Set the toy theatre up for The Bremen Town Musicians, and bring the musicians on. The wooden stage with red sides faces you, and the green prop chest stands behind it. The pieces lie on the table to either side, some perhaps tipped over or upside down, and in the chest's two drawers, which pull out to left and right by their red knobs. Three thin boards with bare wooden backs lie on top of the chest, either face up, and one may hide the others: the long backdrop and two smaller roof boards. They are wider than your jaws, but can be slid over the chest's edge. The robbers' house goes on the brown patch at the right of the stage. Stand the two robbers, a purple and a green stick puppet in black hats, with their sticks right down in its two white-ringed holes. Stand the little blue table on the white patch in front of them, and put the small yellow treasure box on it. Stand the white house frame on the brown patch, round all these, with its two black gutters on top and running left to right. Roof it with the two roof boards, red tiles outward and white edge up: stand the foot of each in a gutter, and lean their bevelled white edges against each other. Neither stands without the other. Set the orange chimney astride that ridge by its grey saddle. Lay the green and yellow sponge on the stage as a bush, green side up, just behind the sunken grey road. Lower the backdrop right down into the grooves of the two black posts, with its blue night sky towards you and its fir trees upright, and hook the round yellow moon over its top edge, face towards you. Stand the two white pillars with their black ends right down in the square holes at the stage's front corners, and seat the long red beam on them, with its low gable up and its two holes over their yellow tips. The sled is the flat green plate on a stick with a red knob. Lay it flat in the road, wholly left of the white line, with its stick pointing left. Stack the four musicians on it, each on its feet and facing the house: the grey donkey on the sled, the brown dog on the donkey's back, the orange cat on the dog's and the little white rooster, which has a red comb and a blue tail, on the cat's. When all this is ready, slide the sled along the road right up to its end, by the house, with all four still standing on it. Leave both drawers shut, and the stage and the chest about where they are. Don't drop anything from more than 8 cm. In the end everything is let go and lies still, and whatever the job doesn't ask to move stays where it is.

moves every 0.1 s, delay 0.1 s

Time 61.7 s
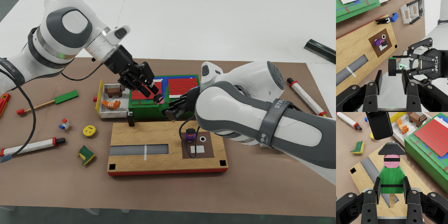C555 R500646352435571526553519582036e602568241 L490635358565572474566430473038e406570263

L510509498
L510508498
L510507499
L510508499
L511509498
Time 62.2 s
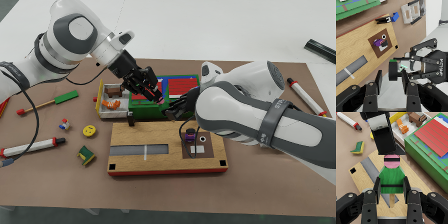C555 R500646352435571526553519582036e602568241 L492638356565572474566430473038e407570263

L512509498
L512508498
L510506499
L508504500
L506502501
